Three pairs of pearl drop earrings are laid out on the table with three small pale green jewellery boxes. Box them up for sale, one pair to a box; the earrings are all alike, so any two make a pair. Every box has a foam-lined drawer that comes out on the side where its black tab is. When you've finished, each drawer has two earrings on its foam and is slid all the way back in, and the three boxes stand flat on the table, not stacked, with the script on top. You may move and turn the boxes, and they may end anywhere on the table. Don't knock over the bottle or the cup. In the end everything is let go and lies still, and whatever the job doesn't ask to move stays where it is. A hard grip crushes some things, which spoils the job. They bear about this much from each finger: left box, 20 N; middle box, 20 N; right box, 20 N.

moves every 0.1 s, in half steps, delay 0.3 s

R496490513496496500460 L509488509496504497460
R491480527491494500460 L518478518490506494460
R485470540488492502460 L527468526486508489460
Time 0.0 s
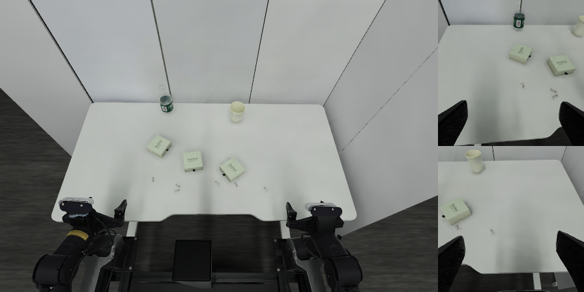C559 R575682310494553585600504505100 L426678311506556582600498493100

R481458546488494504460 L535462533484510486460
R475458551491494505471 L540464538483510484473
R471460553491494505488 L540466542481510485490
R464464557490494503500 L542468546481510485500
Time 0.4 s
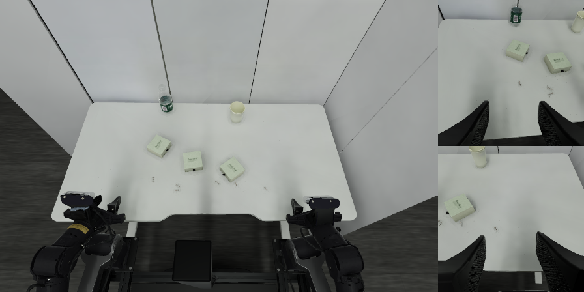C559 R572680314489560579599506509037 L429675314511563577599494491035

R457468556490494503500 L541470549481510485500
R452474554490494503500 L543476552480510483500
R463478542 L532484535486508489500
R467478544497502499500 L532486535486504489500
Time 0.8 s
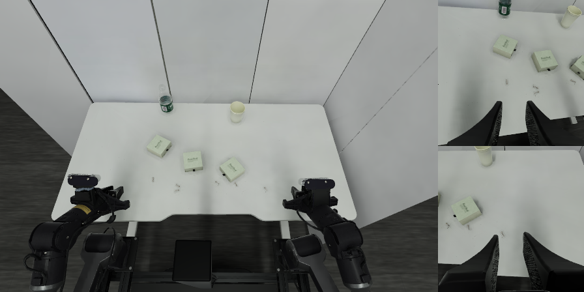C559 R567675322485566574599509513025 L435671320519570569598486488026

R462484549495502498500 L530486545486500489500
R445488555492498497500 L535488558482500487500
R433492557493498499500 L540492565479502486500
R427494558496498500500 L547494564478504484500
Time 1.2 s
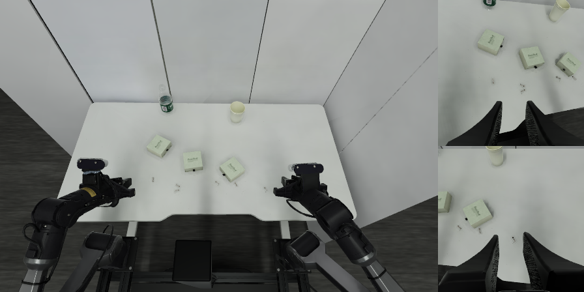C559 R561673329483569570599510514025 L440669326527576559596478484026

R450494542 L533494546487502489500
R449496540499498498500 L533498546489502488500
R440500540499496498500 L536500551486502487500
R449500536 L532500544487502489500
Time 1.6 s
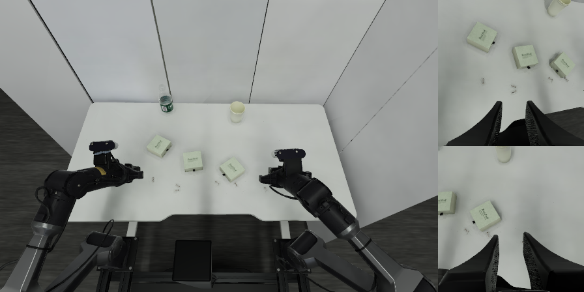C559 R551673336483573566598510515025 L445669334531581550595472487026

R442506537499498498500 L534504548487502489500
R436510538496498497500 L537508553486502489500
R443506534 L533508546488502490500
R440512531 L536512547487500489500
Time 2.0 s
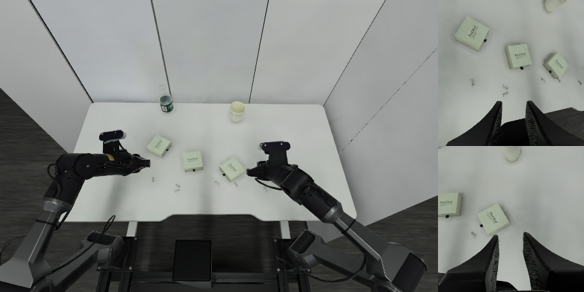C559 R543675341483575563598509516025 L449671340536583543593466488026

R433518532499498498500 L539516549485502488500
R439514530 L537512546487502489500
R436520529501498497500 L537518546487500489500
R432526529501498497500 L541524549486500489500
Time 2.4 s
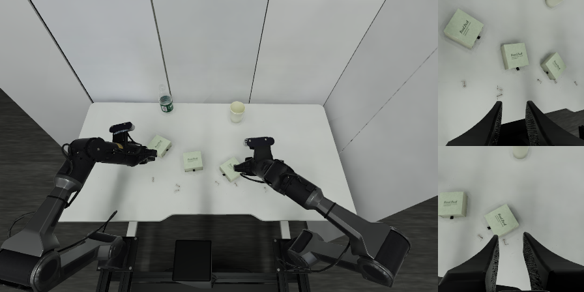C559 R532679345484578560598507517025 L454675348540586533592460493026

R439524525 L536522544488500490500
R436528524499500498500 L537526546486500489500
R433534523 L540530547486498489500
R437532522499498498500 L538528543486498489500
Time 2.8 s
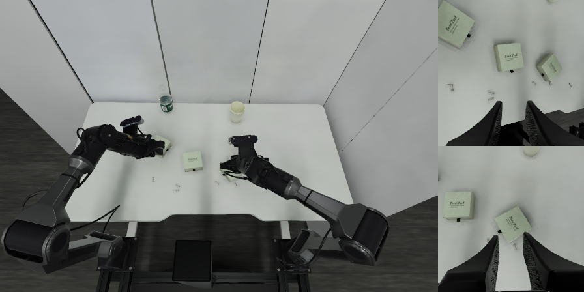C559 R524684349485580558598506517025 L459678354543586526590457496026

R438538519 L540534542486498489500
R435542518501498497500 L541538544486498489500
R439540516 L539536541486498489500
R438544514501500497500 L539540541486496489500
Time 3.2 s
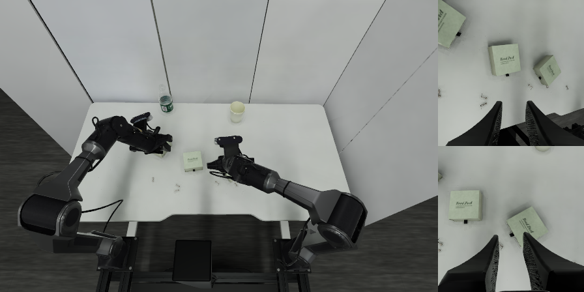C559 R514691351486581557598505517025 L463684361546587519588453500026

R437548513 L541544540484496490500
R441548513499500498500 L539544536485496492500
R445554511 L540548533485496492500
R444558509499500498500 L540552533484496490500
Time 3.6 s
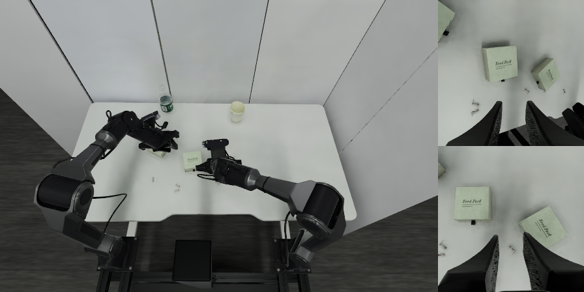C559 R503700353488582555598503517025 L469693367549586510586450506026

R447556507 L537550533486496491500
R449558506501500497500 L538554530485494492500
R454556506 L536550526486496491500
R460552505502500499500 L534546523487496493500
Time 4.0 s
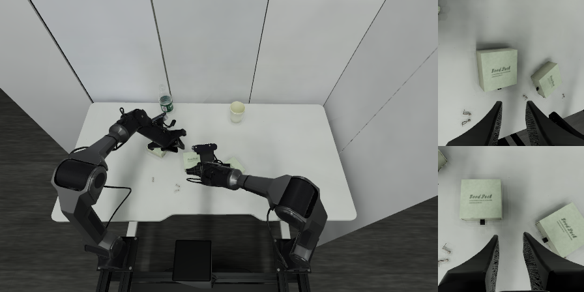C559 R495711353490584553599501517025 L474702372552585503585448513026

R466542504 L528538519490496494500
R471532504500500500500 L524532517493496495500
R475524504 L523526513493496495500
R479520504 L520522512493496495500
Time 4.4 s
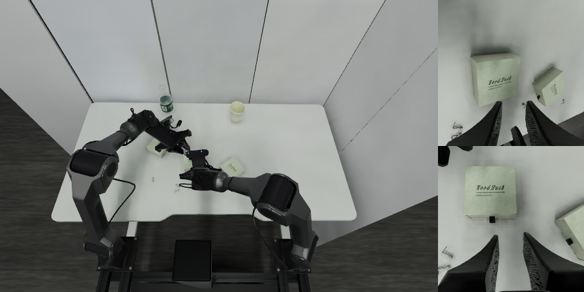C559 R490720353492584553599500516025 L477710375553584498583448518026

R484518504 L519518510495498496500
R484514504 L518514509495498496500
R485512506 L517512507
R486512503 L517512507495498496500
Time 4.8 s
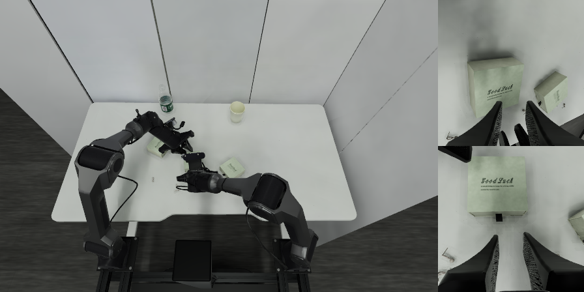C559 R487725353492585552599499515025 L479715377555584495582448521026

R486512503502498499500 L517514507495498496500
R488506504 L514508506
R489500506 L512504505
R494496505 L511498503
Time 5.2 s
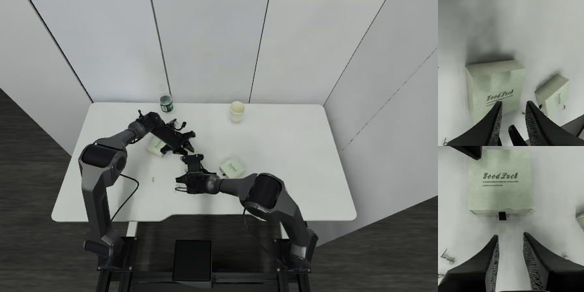C559 R486728353492585552599499515025 L480718378555583493582447523026

R496496505 L511498503
R496498505 L510498502
R496498505 L510498502
R497498504 L508498503
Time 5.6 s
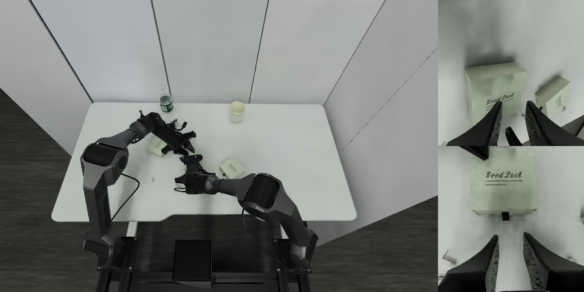C559 R485728353492585552599500516025 L481718378555583493582447523026

L505498502
hold
hold
hold
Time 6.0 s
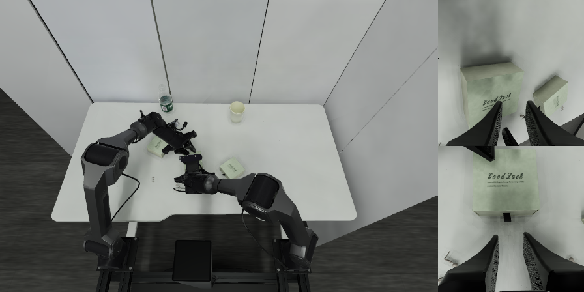C559 R485728353492585552599500516025 L482718378556582493581447523026

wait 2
R496510505 L506512503
R493520513 L514526509500502500500
R491526518 L514534509
R491528523 L510534506
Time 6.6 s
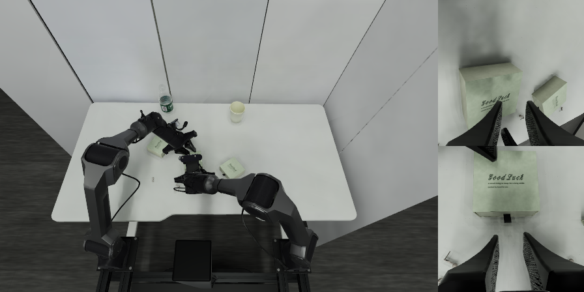C559 R485728353492585553599499516025 L482718378556582493581446524026

R494522523 L500538496
R499514523 L494542488
R499506523 L493536486
R499502523 L491534487
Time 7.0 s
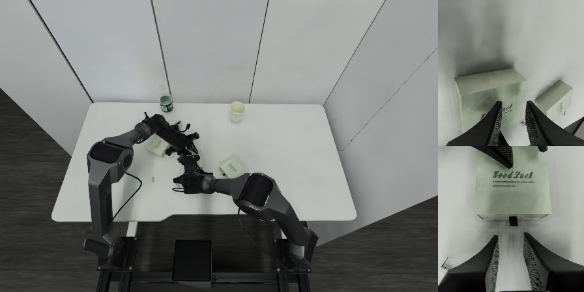C559 R483733356492585552598498517025 L484723379557582492581446524026

R499500521 L490532485498502505500
R502500517 L490532485497502506500
R504502512498502501482 L490532485497502506500
R504502507498502501482 L490532485497502506500
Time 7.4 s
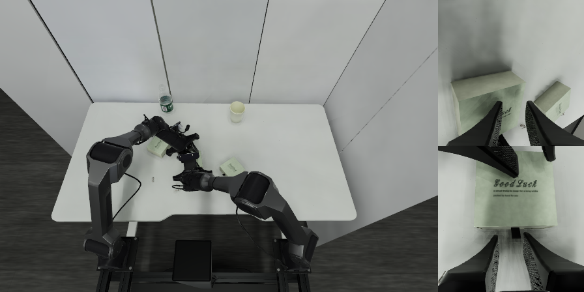C559 R482734359492584553598498518025 L485723379559581495579444522025

R504500507499502503492 L490532485497502506500
R500500504 L490532485495504507500
L490532485495504507500
L491532482495504507500
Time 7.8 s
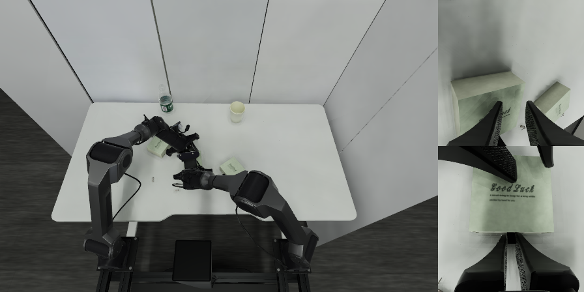C559 R483734360493584553598498518009 L485723380559581495579443522025

L491532482495504507500
L492532484495504507500
R503502485 L491532482495504507500
R507502465 L492532484497504506500
R508502451 L492532484495504507500
R513502446 L491532482495504507500
R513502451 L489532483495504507500
R511502465 L490532485495504507500
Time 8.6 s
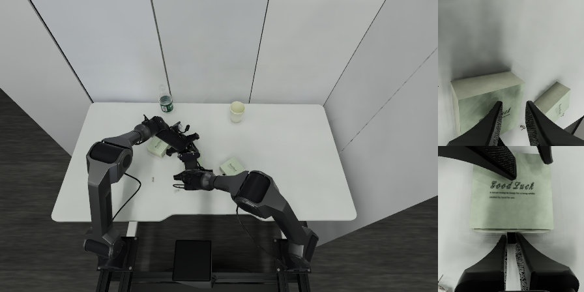C559 R483734358491584553598499518009 L485723380559581495579443522025

R509502470 L491532482495504507500
R510502472 L491532482495504507500
R510502472 L491532482495504507500
R510502472 L492532484495504507500
